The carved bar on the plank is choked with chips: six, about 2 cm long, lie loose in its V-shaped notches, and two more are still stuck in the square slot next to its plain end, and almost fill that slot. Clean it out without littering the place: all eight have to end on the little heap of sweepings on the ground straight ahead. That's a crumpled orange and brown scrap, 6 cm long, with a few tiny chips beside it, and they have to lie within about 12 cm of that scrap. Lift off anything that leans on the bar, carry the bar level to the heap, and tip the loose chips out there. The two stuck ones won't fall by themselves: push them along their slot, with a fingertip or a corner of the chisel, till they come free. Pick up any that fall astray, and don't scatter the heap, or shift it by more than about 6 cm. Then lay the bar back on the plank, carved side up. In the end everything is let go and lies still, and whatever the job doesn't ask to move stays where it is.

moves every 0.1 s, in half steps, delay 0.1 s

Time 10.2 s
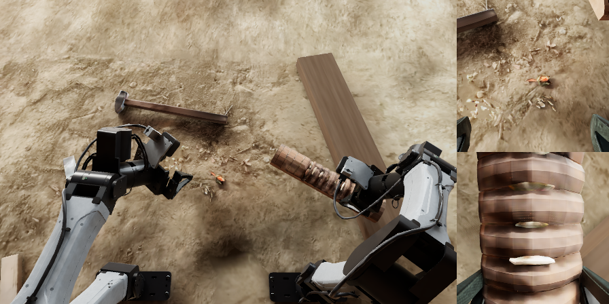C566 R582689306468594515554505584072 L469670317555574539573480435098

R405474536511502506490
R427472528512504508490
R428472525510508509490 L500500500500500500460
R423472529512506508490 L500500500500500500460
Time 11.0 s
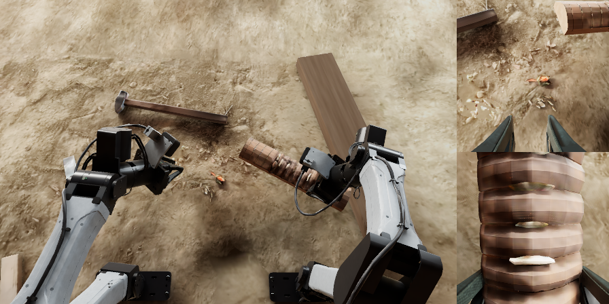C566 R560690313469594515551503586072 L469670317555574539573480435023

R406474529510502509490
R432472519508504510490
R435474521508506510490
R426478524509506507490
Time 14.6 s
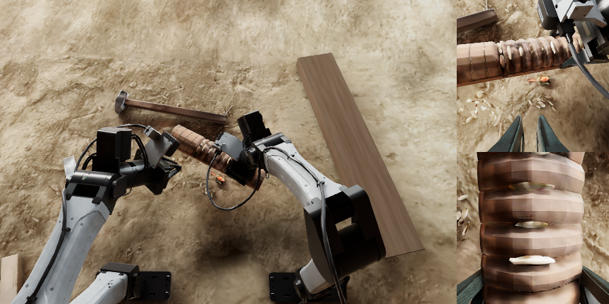C566 R507700329465592517547501588072 L469670317555574539573480435014

R500494500
R500494500
R500494500
hold
hold
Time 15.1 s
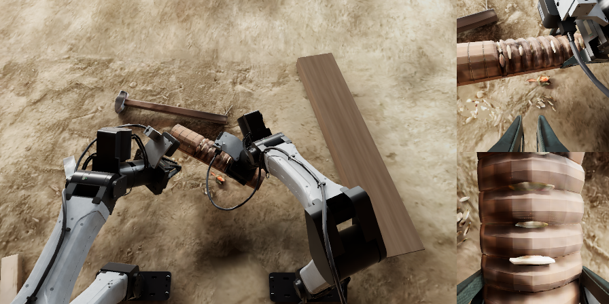C566 R507699329465592518547501588072 L469670317555574539573480435014

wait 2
R501502502514498491490
R501504504528496483490
R506510504539496474490
R520526497538498466490
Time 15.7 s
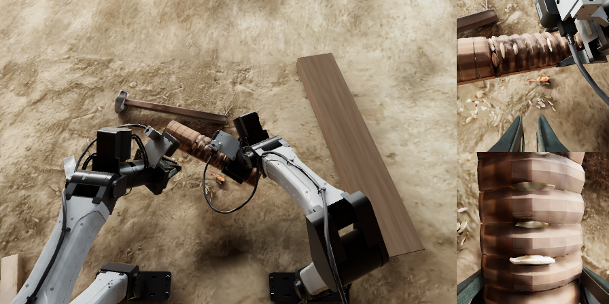C566 R503696331465589527545491589072 L469670317555574539573480435014

R532538494536502459490
R538538498537502456490
R539530502541504456490
R541522506544506459490
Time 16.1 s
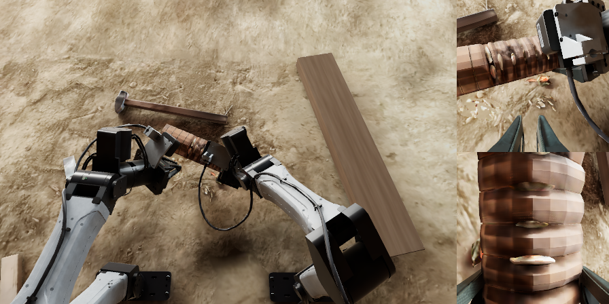C566 R502697331474585545539467586072 L469670317555574539573480435014

R543518505546508459490
R546516504546510459490
R548514503546512459490
R550512502548514458490
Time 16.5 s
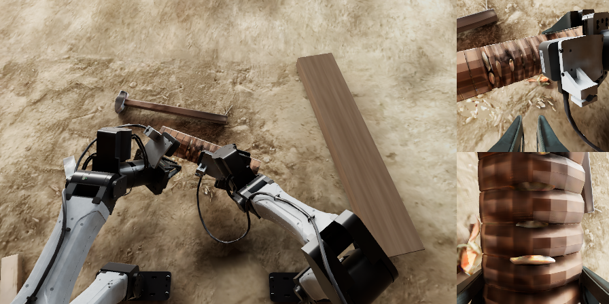C566 R501697332481574565532442575072 L469670317555574539573481435014

R550508502549516460490
R552508502549518460490
R558514499546520457490
R559524497542522454490
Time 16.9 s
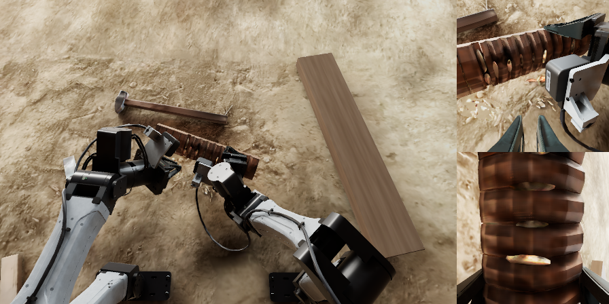C566 R499692333485552584527420554072 L469670317555574539573480435014

R562532493539522451490 L513504518501496497500
R563532491539524451490 L526508539504490494500
R562530489539524451490 L534516549502486493500
R561532487536524450490 L533528547495482493500
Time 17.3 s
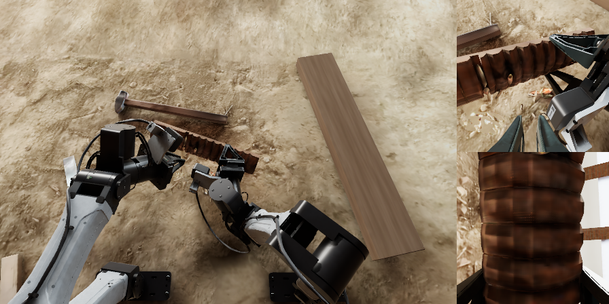C566 R499688335490525596521406527072 L473669322556570545573483434014

R562542483517524455490 L531530546495480493500
R559552482498522460490 L529530547495478493500
R558546473486518473490 L526534539495480493500
R557538470480514488490 L524538534494482496500
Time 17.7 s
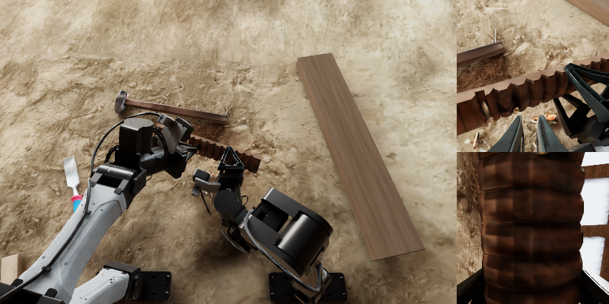C566 R502689334496514599508401514072 L479671330556565551577482439014

R553526471485514495490 L512534519493488498500
R546504474491514510490 L509534514494490500500
R542504475490512512490 L509532512496494500500
R542512471489510511490 L512534510497496499500
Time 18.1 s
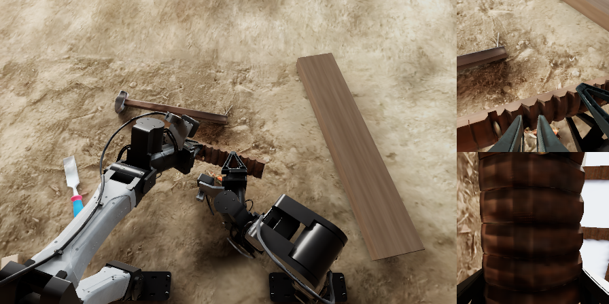C566 R505692331497524597503403524072 L482674334555564554580480443014

R536512478493510509490 L507530506
R536514482494512507490 L506528504494496502500
R538516481491512504490 L506526504
R539516479491512504490 L508528505498498501500
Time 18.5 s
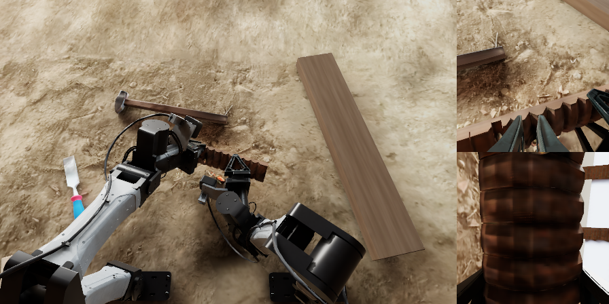C566 R506692328496528596506404529072 L484677335555563555580480444014

R539512479493510505490 L507528506
R540514481494512507490 L506530504
R539516483494512502490 L505524502
R536516488496512501490 L503520501
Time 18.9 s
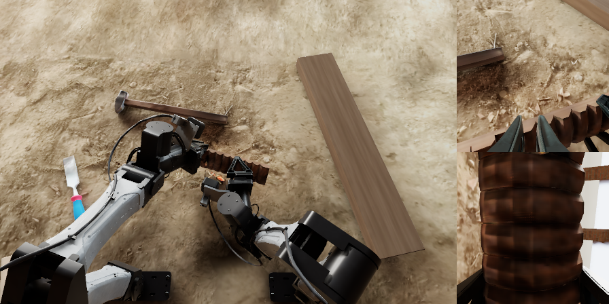C566 R507692326494532594508406533072 L485679336555563555580480443014

R535516491498514501490 L501516502
R535516491499514498490 L499514503
R538516492499514498490 L498514501
R538516492499514496490 L498514501
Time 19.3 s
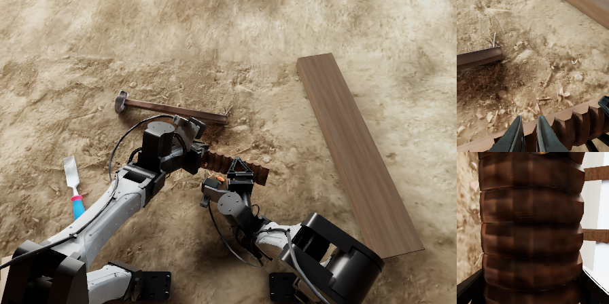C566 R507693326493533594510406534072 L486680336555563555580480444014

R532512494501514497490 L500512500
R523504500502512499490 L500508500
R518502502501508497490
R511504500
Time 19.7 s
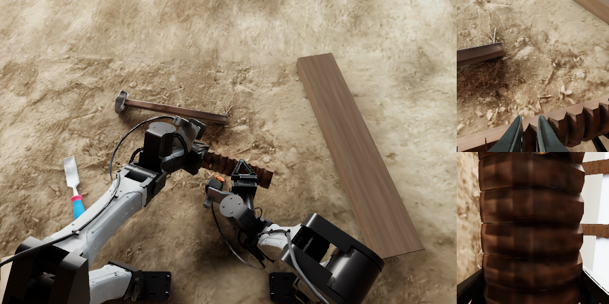C566 R510694325497533594511406533072 L486682336554564555581480444014

R504506499
R502504499
R502504499
R500504500
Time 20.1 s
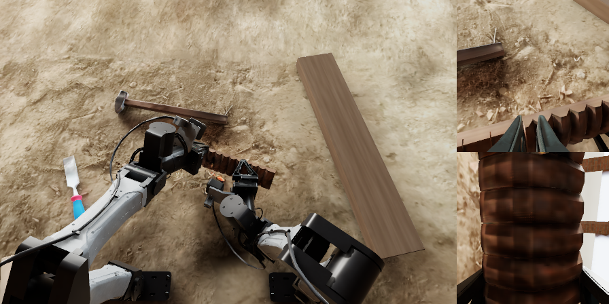C566 R511694325499533594511406533072 L486682336554564555581480444014

R500504500
hold
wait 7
L500506500
L499514498
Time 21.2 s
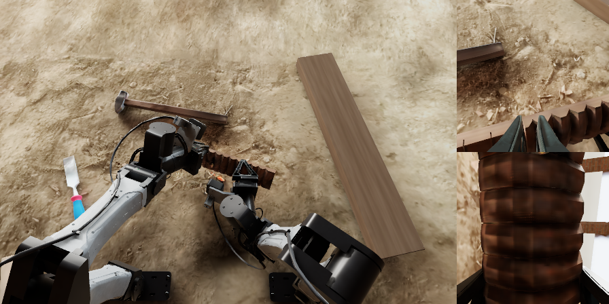C566 R511694325499533594510406533072 L486682336554564555581480444014

L499520496
L499522496
L499516496
L499514496
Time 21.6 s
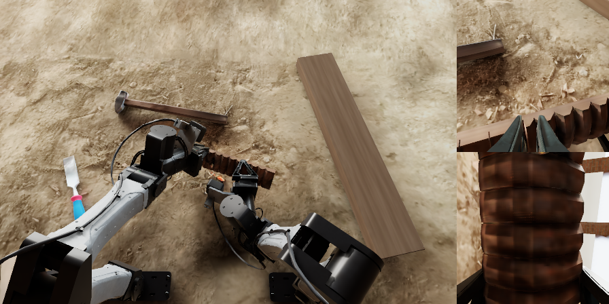C566 R511694325498533594510406533072 L485685336554564555581480444014

L499510496
L499510496
L499510496
L499508496
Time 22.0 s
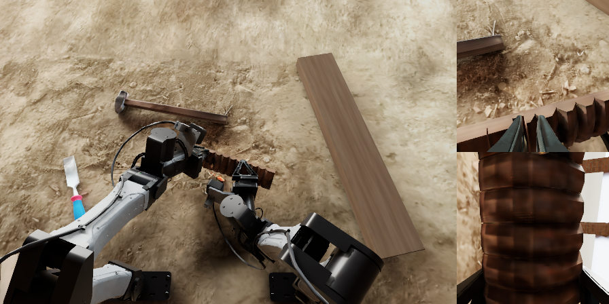C566 R511694325498534594510406534072 L485687335554564555581480444014

L498508494
L498508494
L497508493
L496508491
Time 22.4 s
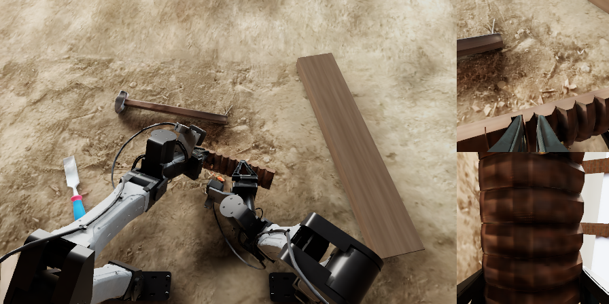C566 R511695325498534594509406534072 L485688334554564555580480444014

L494508490
L494504490
L493504488
R500496500 L492502486
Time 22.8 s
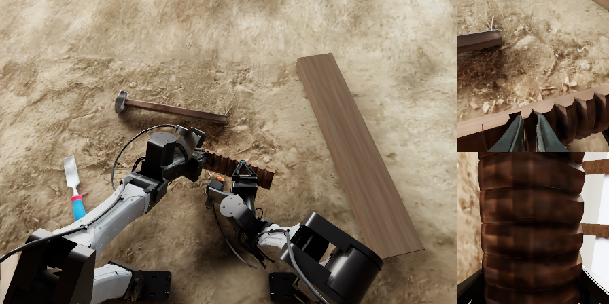C566 R511695324498534594508406534072 L485689334554564555580480444014

R503496501 L492504484504500499500
R503494501 L492504484507500497500
R503494501 L493506481513500495500
R503496501 L493506481519500493500
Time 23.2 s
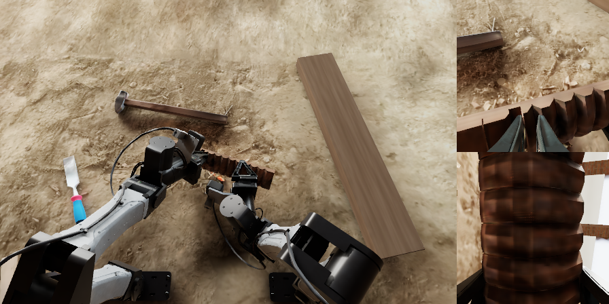C566 R511695324498534594508407535072 L484689332555560558580481443014

R503496501 L494506483521500494500
L492506484523500493500
L493506488523500493500
L494508490519500495500
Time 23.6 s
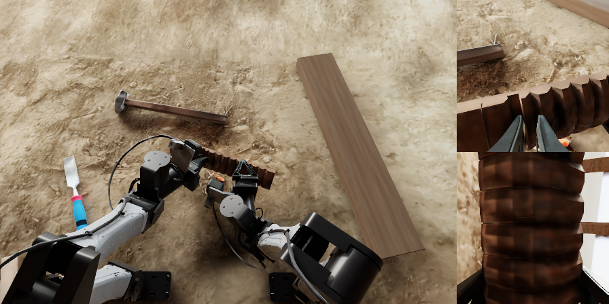C566 R511694325499533594510406533072 L484689331558547567579486441014

L495512493516498496500
L495512493516498496500
L496512495508500499500
L497512497
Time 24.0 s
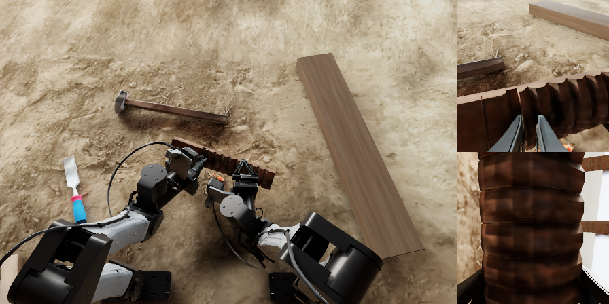C566 R512694325499533594511406533072 L484690330560536571579490439014

hold
hold
hold
hold
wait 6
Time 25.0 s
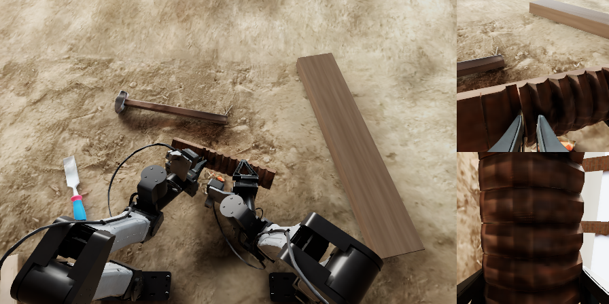C566 R512694325499533594510406533072 L484690329560536571579490439014

hold
L501494504
L501486508496500501500
L504478516
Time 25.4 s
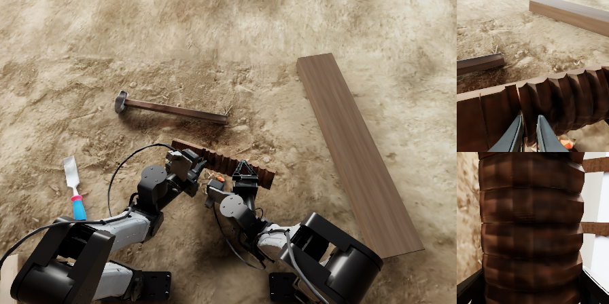C566 R512695324499534594508406534072 L484692329559539571579490439014

R496492501504502505490 L510460526501500497500
R497492503505504507490 L511454534503498497500
R496492501502502506490 L513450540506498498500
R496498501 L510458537506498498500
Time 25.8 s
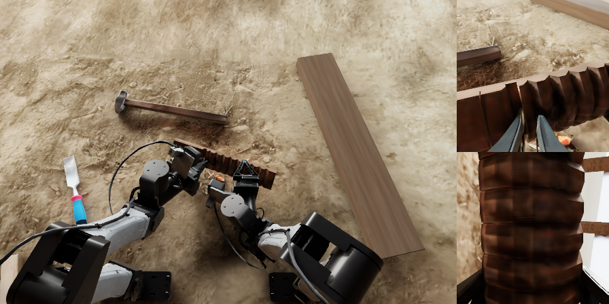C566 R513695325500534594508406533072 L484692330560544567578488439014

R494500500 L507464536507498497500
R491498499 L505468530509496496500
R491500499 L504474526509496496500
R491498499 L502478521509496496500
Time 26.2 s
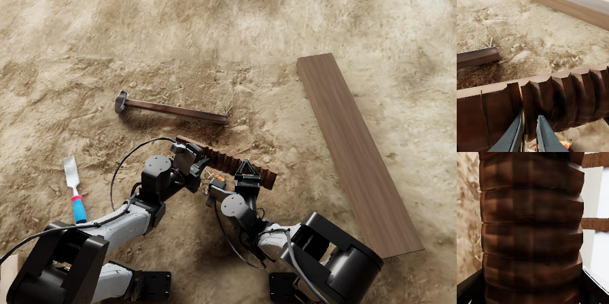C566 R513695325501533594510406533072 L485691331560545566578487439014

R491498499 L498480518509496496500
R491498499 L497482514509496496500
R492498501 L497488510507496497500
R494496502 L494498502
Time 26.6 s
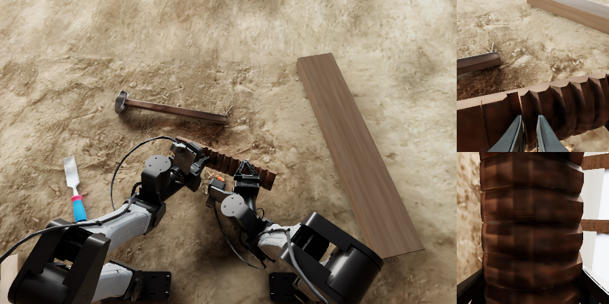C566 R512695325499534594510407534072 L486690332560542568578488438014

R501494504 L494506496
R504492505 L493510494
R506492504504504499490 L495512493
R506492504504504500490 L495512491
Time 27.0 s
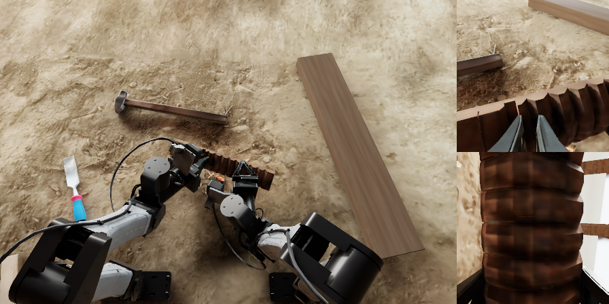C566 R511696324497535594509407535072 L485690331560541569578489439014

R506492504504506500490 L495514491
R506492504504506500490 L495512493
R506494504503506503490 L496512495
R503494503 L496510495
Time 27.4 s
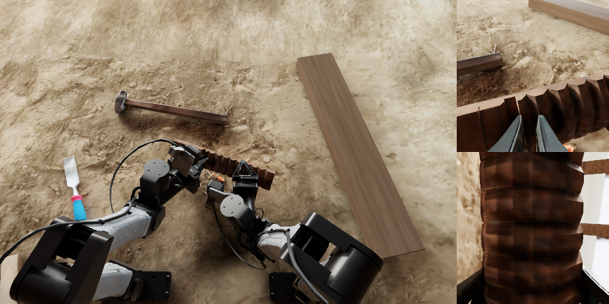C566 R511695324498535594508407535072 L485691331560540570578489439014

R501496504 L496510495
L496510495
L496510495
L497508497
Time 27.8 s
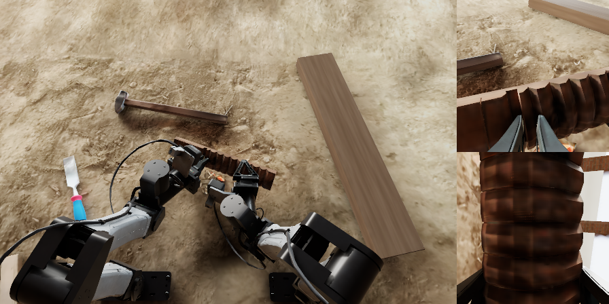C566 R512695325500534594509406533072 L485691331560540569578489439014

L497508499
L497506499
L497506499
L497506499
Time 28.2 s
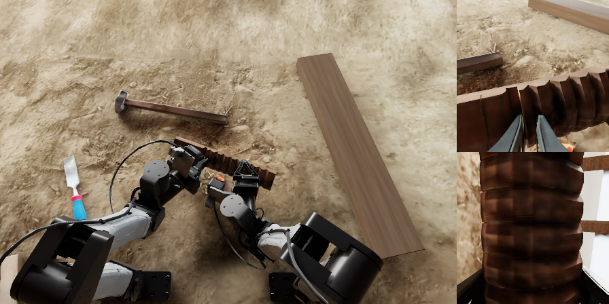C566 R512695325500534594509406533072 L485691331560540570578489439014

L497506499
L497506499
L497504499
L497504499
hold
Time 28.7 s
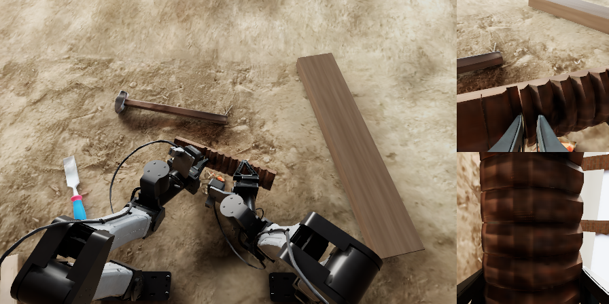C566 R512695325500534594510406534072 L485691331560540569578489439014

L492494486
L486484473
R495494504507504497490 L469488486504504499500
R491498505512506491490 L461484511513510495500
R496518500513514473490 L461480528521518492500
